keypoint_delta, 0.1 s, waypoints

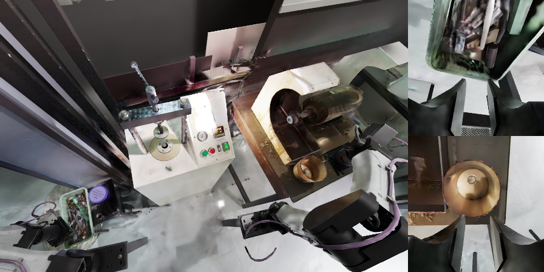R 545 590 204, 50 85 19, 37 0 -93, 34. L -547 1010 -47, -1 99 10, 67 -7 74, 28. Camera 732, 8 89 46, 100 -10 0

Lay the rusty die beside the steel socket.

R500499500500502495497501503 L512537504518497496524501503
